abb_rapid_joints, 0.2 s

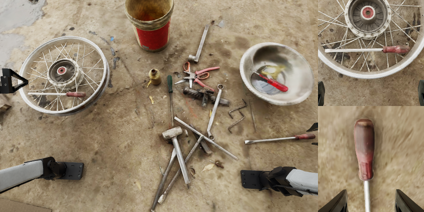R joints -47 91 60 -61 0 37, 178 -628 72, -1 2 -100, -99 -12 1, 49. L joints 13 79 101 -86 6 11, 277 486 300, 44 -1 -90, 0 -100 2, 98. Camera 72 -3 722, 32 3 -95, 4 -100 -2
T_ROB_R: MoveAbsJ [-46.5,90.6,60.2,-61.0,-0.2,36.6], vmax, fine, tool0;
T_ROB_R: g_MoveTo 49.3;
T_ROB_L: MoveAbsJ [13.2,79.3,100.7,-86.1,6.4,11.3], vmax, fine, tool0;
T_ROB_L: g_MoveTo 98.2;

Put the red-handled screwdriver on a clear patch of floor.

T_ROB_R: MoveAbsJ [-46.0,93.1,56.8,-53.0,-0.3,36.6], vmax, fine, tool0;
T_ROB_R: g_MoveTo 47.9;
